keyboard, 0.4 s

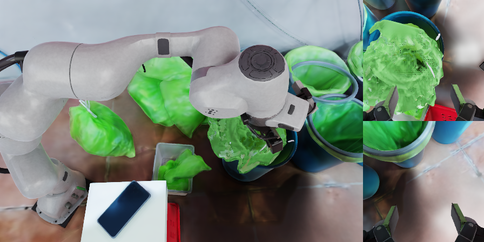R 572 683 151, 20 89 41, 90 0 -44, 88. L 230 609 302, 31 94 11, 33 0 -95, 87. Camera 1065, 0 87 49, 100 0 0

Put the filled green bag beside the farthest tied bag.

L> d12 f38 s16 e1 x5
